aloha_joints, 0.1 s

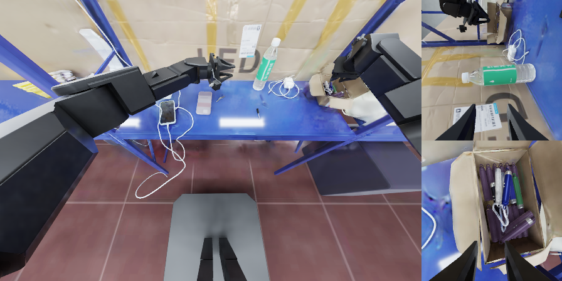R joints -60 45 45 -55 -47 -22 72, 705 -532 122, 35 -32 -88, -39 -90 18, 29. L joints 66 -17 -80 57 -25 4 37, 707 -59 160, 22 -97 -13, -3 13 -99, 33. Torso joints 100. Base. Camera 218 29 446, 49 0 -87, -1 -100 0
[1.160, -0.298, -1.394, 0.996, -0.437, 0.068, 0.646, 0.33, -1.041, 0.785, 0.788, -0.953, -0.822, -0.380, 1.263, 0.29, 0.100, 0.000, 0.000, 0.000]

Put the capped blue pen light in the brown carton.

[1.160, -0.298, -1.394, 0.996, -0.437, 0.068, 0.646, 0.34, -1.032, 0.798, 0.788, -0.996, -0.822, -0.402, 1.280, 0.30, 0.100, 0.000, 0.000, 0.000]
